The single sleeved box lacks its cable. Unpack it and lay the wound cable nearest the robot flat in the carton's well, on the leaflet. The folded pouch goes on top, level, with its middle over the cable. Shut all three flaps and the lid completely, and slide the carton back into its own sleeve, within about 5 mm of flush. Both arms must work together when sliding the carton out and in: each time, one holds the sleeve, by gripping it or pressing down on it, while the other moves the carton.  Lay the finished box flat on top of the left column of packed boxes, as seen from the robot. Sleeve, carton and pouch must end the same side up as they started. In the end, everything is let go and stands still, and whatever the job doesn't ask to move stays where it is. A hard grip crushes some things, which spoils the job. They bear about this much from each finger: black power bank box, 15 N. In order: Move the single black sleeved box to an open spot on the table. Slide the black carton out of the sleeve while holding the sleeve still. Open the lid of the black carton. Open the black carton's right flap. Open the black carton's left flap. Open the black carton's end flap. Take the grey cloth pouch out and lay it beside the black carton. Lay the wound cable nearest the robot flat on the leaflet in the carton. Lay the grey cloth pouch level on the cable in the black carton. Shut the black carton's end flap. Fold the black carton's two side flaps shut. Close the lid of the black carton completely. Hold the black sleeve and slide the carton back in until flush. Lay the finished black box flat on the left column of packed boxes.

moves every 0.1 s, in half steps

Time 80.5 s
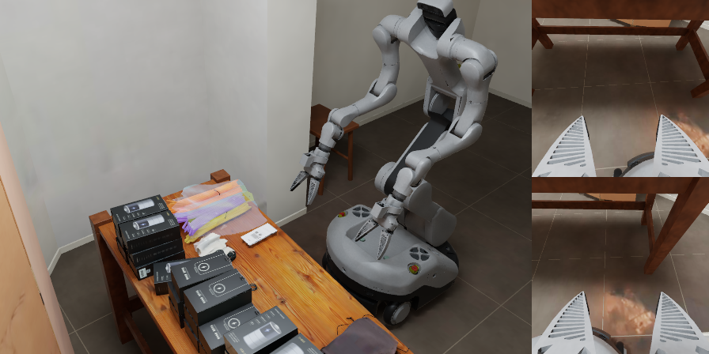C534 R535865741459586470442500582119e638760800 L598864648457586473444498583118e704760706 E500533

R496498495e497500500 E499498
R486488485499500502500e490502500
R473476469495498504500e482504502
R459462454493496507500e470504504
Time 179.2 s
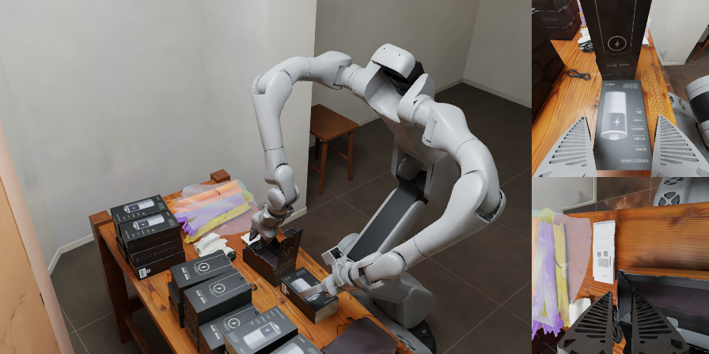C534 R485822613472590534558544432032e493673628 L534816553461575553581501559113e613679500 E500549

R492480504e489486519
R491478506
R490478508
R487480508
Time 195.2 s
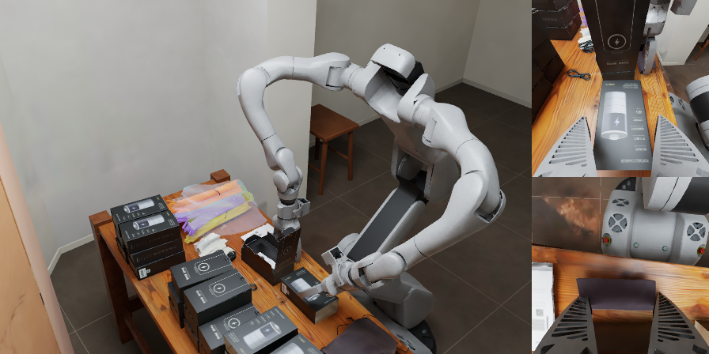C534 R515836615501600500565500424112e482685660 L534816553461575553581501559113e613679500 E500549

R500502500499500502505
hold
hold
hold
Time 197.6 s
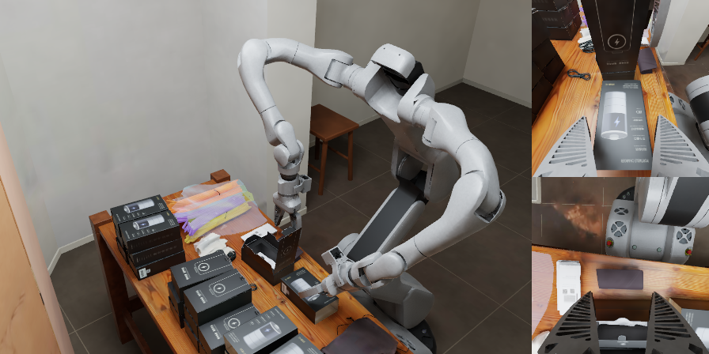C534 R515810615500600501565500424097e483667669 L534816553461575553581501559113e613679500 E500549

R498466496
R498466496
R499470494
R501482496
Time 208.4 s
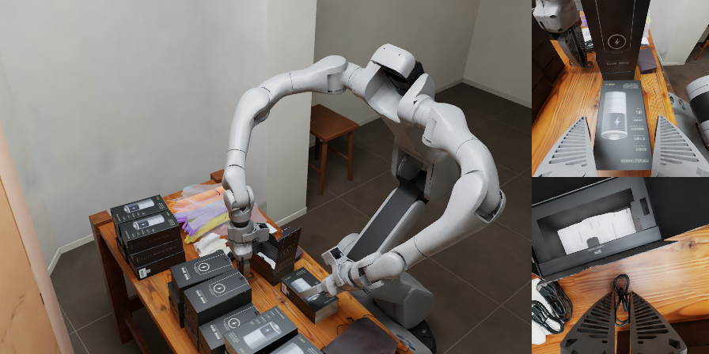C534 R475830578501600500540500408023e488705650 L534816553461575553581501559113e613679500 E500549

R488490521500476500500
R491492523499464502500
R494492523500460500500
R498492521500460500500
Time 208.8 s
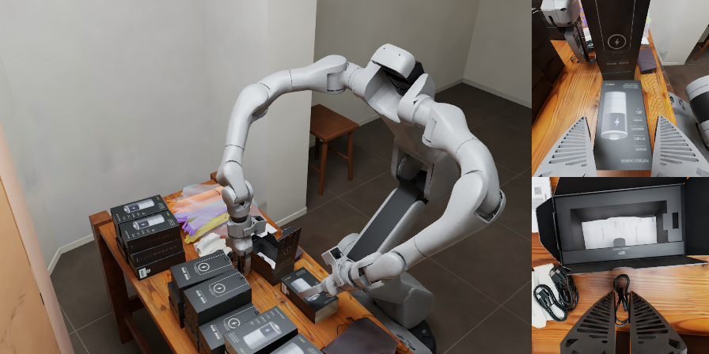C534 R474829582501600500561499421023e487703651 L534816553461575553581501559113e613679500 E500549

R494494523502460501500
R497494522502460501500
R497494512500476500500
R499496504500476500500
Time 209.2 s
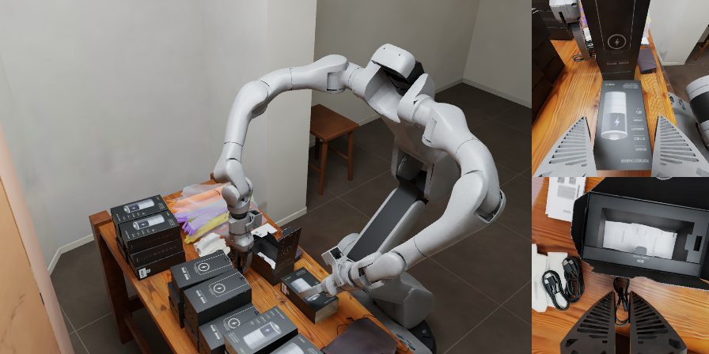C534 R474828585501600500578499437023e486700651 L534816553461575553581501559113e613679500 E500549

R496500502501468503500
R499500502502464501500
R500498500500462500500
R497498501500464500500
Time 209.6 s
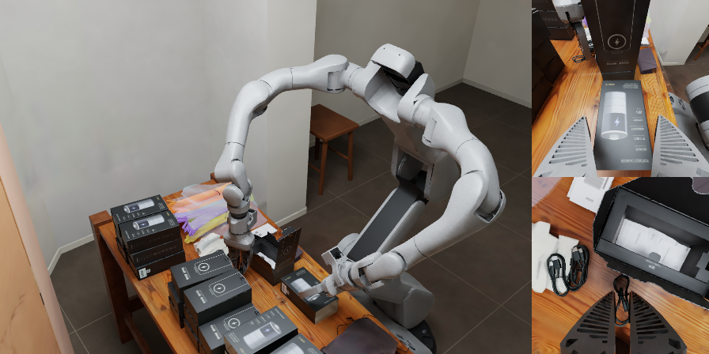C534 R474828585500600500591500458023e486699649 L534816553461575553581501559113e613679500 E500549

R500498500500464500500
R500498500502462501500
R500498500502462501500
R501498498500464500500
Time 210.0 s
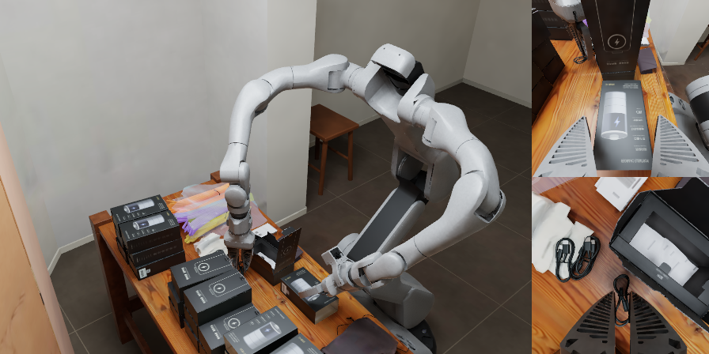C534 R474828586501600501599500483023e486696647 L534816553461575553581501559113e613679500 E500549

R499498497500464500500
R499496494499462502500
R499496494499462502500
R500496493499462502500
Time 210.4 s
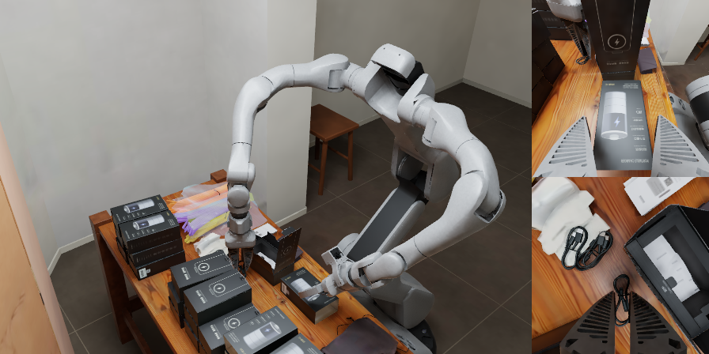C534 R474828587500600501600500510023e486693646 L534816553461575553581501559113e613679500 E500549

R498496492499462502500
R498496492497464501500
R498498492498464499500
R497504491500470500500
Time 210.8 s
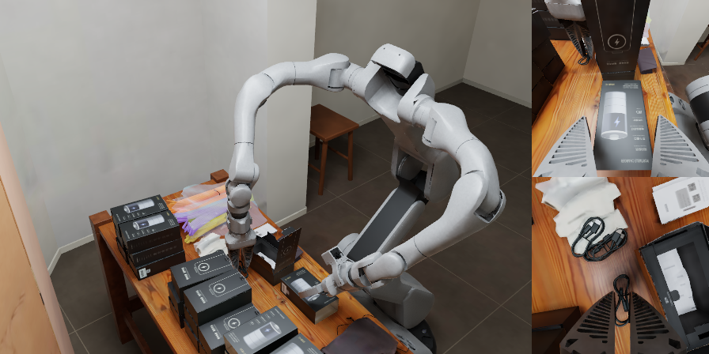C534 R474828586500600501594499534023e486689646 L534816553461575553581501559113e613679500 E500549

R496510488499476502500
R495512489499480502500
R496512492500482500500
R496510492500486500500
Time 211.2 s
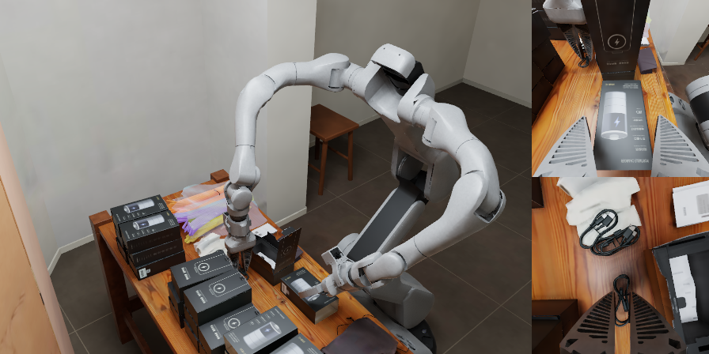C534 R473830585500600501589500546023e486689644 L534816553461575553581501559113e613679500 E500549

R497512493497488501500
R498512496499486502500
R498512499500486500500
R501512496500488500500
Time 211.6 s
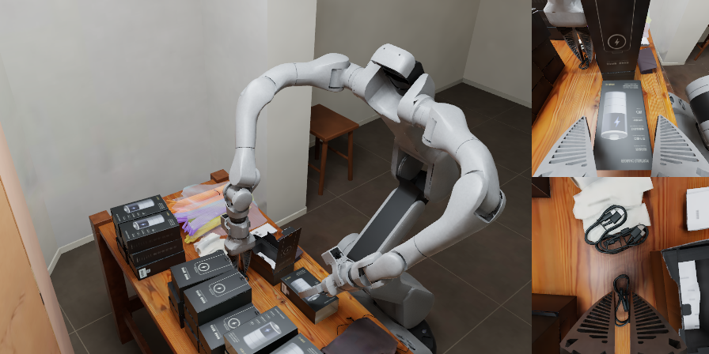C534 R473832584500600500584500553023e486690643 L534816553461575553581501559113e613679500 E500549

R498510496500490500500
R499510497500490500500
R498508496500492500500
R499508497500492500500
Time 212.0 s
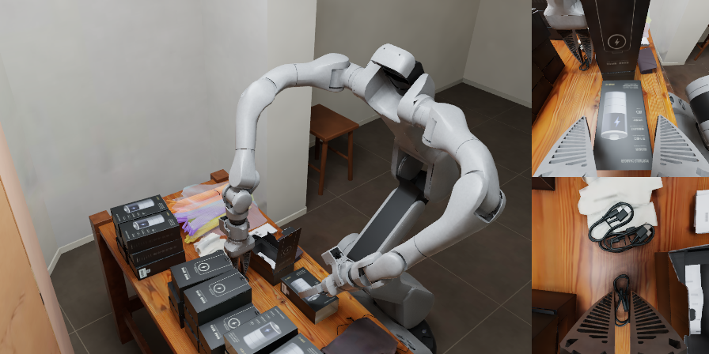C534 R473833584500600500581500558023e487691643 L534816553461575553581501559113e613679500 E500549

R498508499500492500500
R498508499
R499508497
R498508499
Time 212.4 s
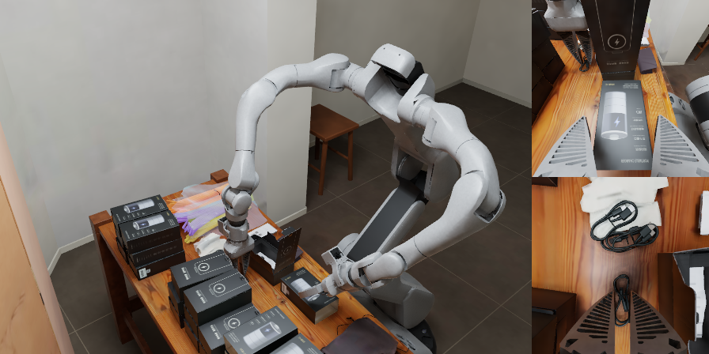C534 R472834584500600500580500560023e487691642 L534816553461575553581501559113e613679500 E500549

R498508499
R498506499
R498506499
R498506499
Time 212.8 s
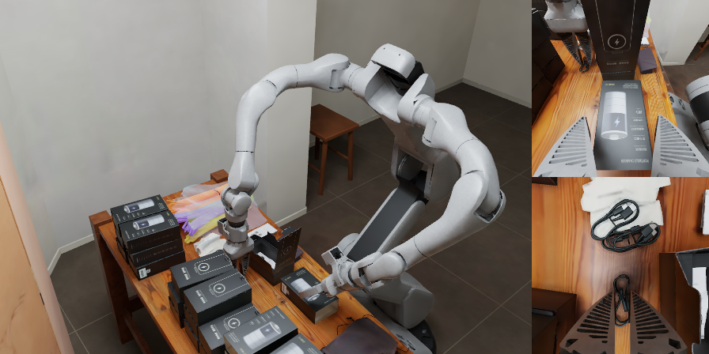C534 R472835583500600500580500560023e487692642 L534816553461575553581501559113e613679500 E500549

R498508499
R498508499
R498506499
R500504500500498500515
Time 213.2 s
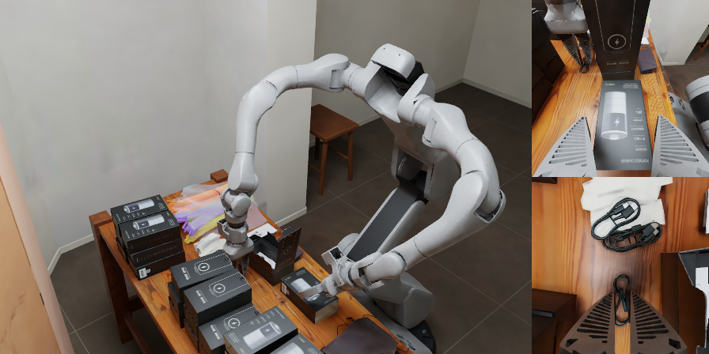C534 R472836583500600500580500560026e487693642 L534816553461575553581501559113e613679500 E500549

R499504502500498500515
R499504502500500500509
hold
hold
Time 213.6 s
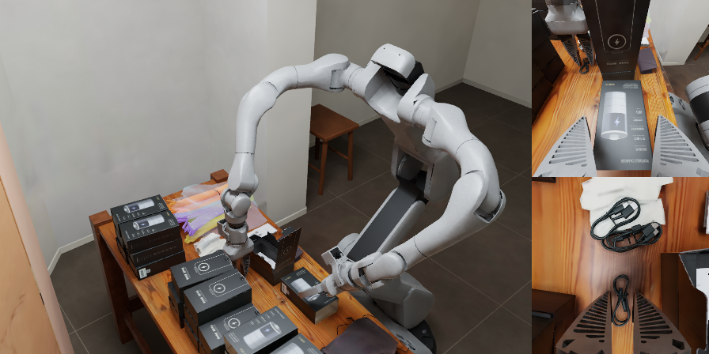C534 R472836583500600500580500560037e487693642 L534816553461575553581501559113e613679500 E500549

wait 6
R500488500
R503476499
R503468499
R505466503500516500500
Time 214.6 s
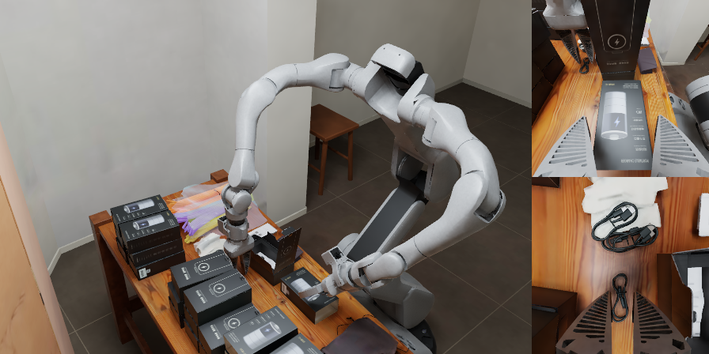C534 R472832584500600500581500559037e487690643 L534816553461575553581501559113e613679500 E500549

R505468506500534500500
R506468509500540500500
R507470512500540500500
R503480507500540500500
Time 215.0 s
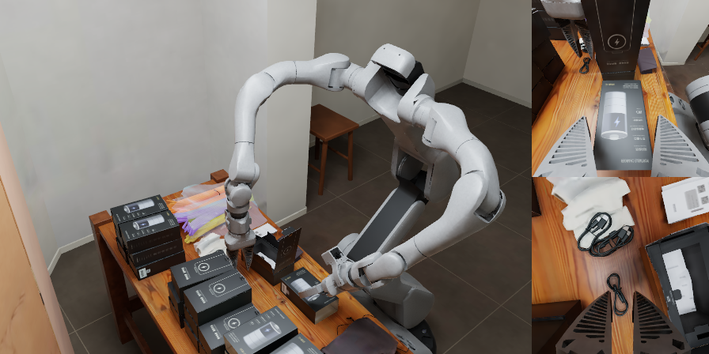C534 R474827585500600500594500535037e486688645 L534816553461575553581501559113e613679500 E500549

R501492503502540501500
R502500504502540501506
R504502508501540498506
R504502508501540498506
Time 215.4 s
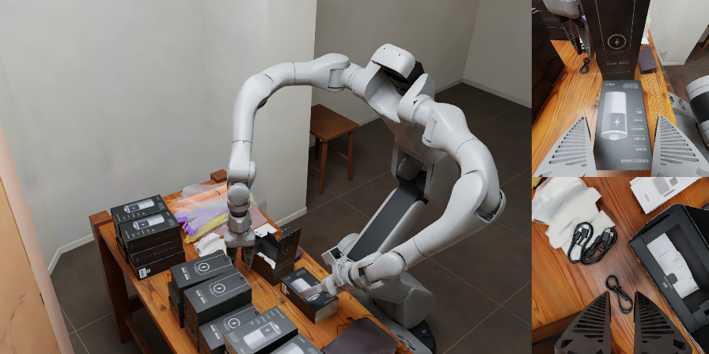C534 R473826585499600500600501506042e486691646 L534816553461575553581501559113e613679500 E500549

R504502505501540498500
R504502505501540498505
R504502505501540498500
R504502505500540500500
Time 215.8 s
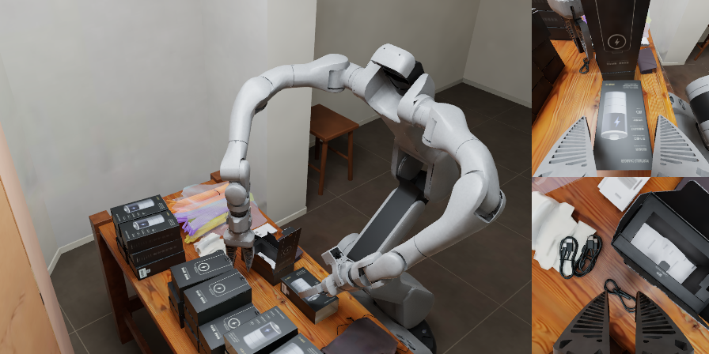C534 R474826585500600500597500478047e486694647 L534816553461575553581501559113e613679500 E500549

R504502505500540500500
R502504501501536498514
R499504494498532499514
R500504493498524499508
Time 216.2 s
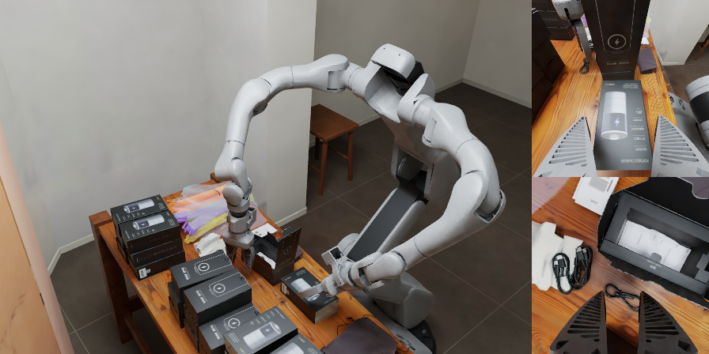C534 R473827586500600501589501455059e486697649 L534816553461575553581501559113e613679500 E500549

R502504494498524499513
R500504493500528500512
R499504494500526500507
R500504493498526499513
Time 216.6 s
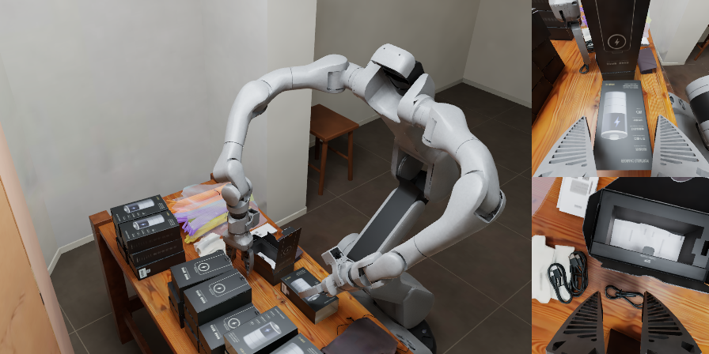C534 R473827585500600501580501440074e486699650 L534816553461575553581501559113e613679500 E500549

R500502493498528499512
R499502494498526499507
R500504493498526499513
R500504493498526499512
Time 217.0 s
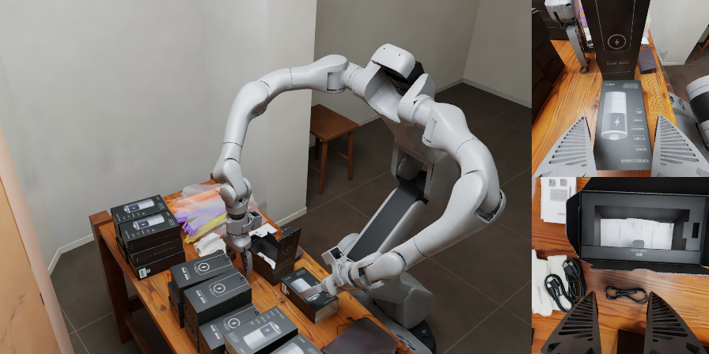C534 R472828584500600500567500426090e486700651 L534816553461575553581501559113e613679500 E500549

R502504494500526500507
R503502495500514500500
R505500496
R505498496
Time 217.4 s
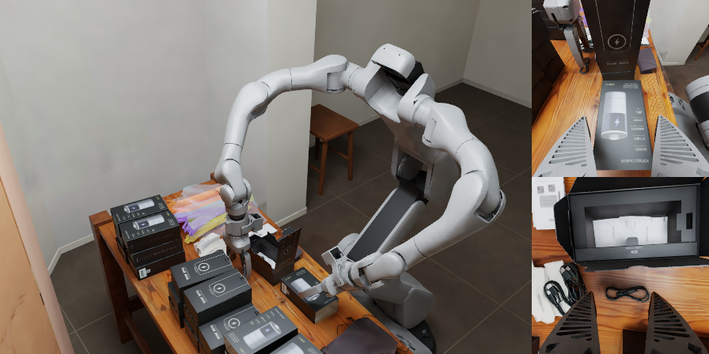C534 R472828584500600501561501421094e486701652 L534816553461575553581501559113e613679500 E500549

R503498495
R503498495
R503498495
R503498495
R503498495
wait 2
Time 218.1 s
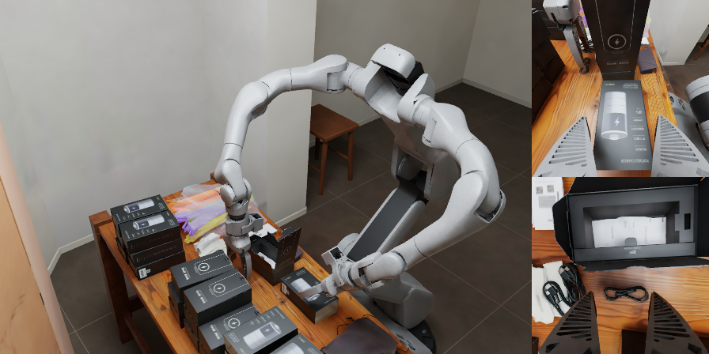C534 R472828584500600501561500420094e486701652 L534816553461575553581501559113e613679500 E500549

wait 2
R498504492
R497506486500502500500
R501508488
R502512497
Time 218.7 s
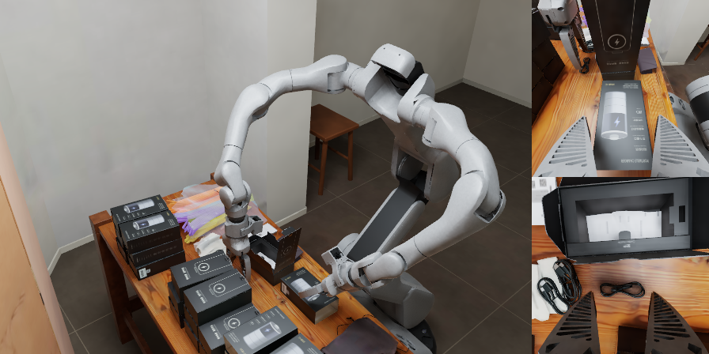C534 R471829581500600500560500420094e487702650 L534816553461575553581501559113e613679500 E500549

R503516502
R501516506
R500516507
R498516506
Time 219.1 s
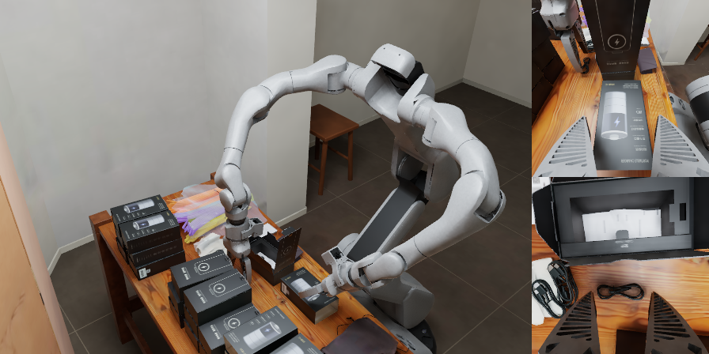C534 R472831581500600500559500420094e488704649 L534816553461575553581501559113e613679500 E500549

R498514506
R499512509
R499512509
R497512508
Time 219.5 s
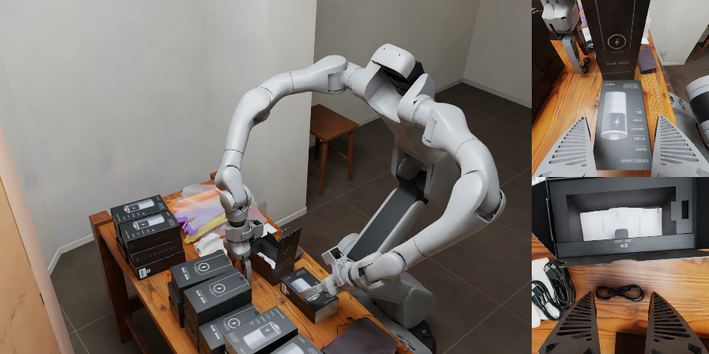C534 R472833580500600500559499420094e488705648 L534816553461575553581501559113e613679500 E500549

R497512508
R497510508
R498510511
R498510511
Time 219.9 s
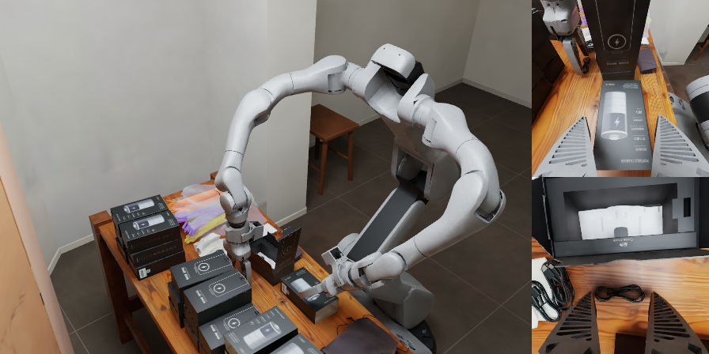C534 R472834580500600499559499420094e489706648 L534816553461575553581501559113e613679500 E500549

R498510511
R496510509
R496512509
R498512511
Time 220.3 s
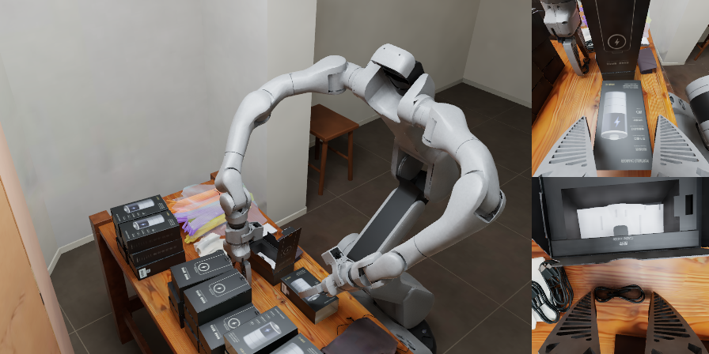C534 R472835580500600499559499420094e489706648 L534816553461575553581501559113e613679500 E500549

R498510511
R498508511
R498508511
R498510511
